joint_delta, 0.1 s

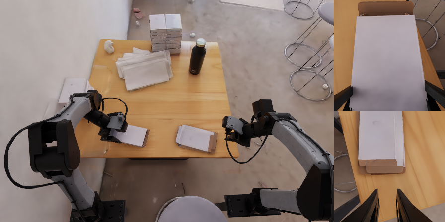R joints -3 84 52 -50 -30 -73, 267 -242 83, 15 50 -86, 95 -31 -1, 26. L joints 2 113 78 -68 34 111, 313 229 56, -16 -57 -81, -97 26 1, 85. Camera -5 48 818, 49 -3 -87, -4 -100 1

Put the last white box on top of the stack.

R500500500500500500499 L482499492512505482498
